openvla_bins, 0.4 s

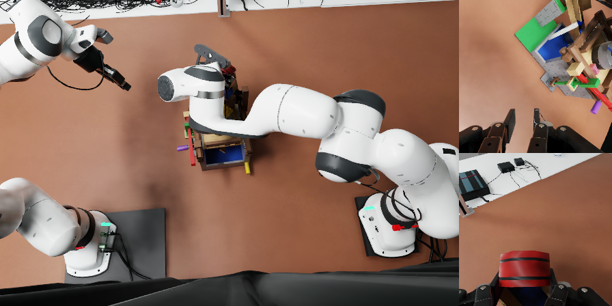R -14 -289 1123, 45 -34 82, 80 55 -21, 57. L -350 -224 1046, 52 45 73, 66 32 -67, 27. Camera 1171, -1 -35 -94

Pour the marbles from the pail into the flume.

128 127 128 128 128 128 47 128 128 128 128 128 128 77
